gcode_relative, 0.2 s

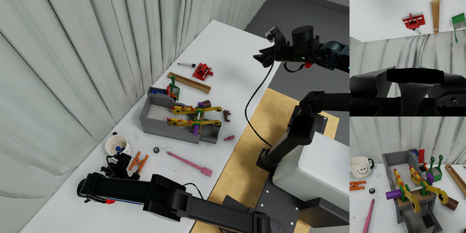R 282 -318 272, 82 -17 -54, 22 98 2, 45. L 491 319 47, 15 -72 -68, 98 19 2, 58. Camera 192 420 874, 30 -42 -86, -83 -56 -1

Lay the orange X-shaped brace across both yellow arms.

T2 G91 G1 X-0.1 Y-0.4 Z0.4 A0.0 B0.0 C0.0 S59.0
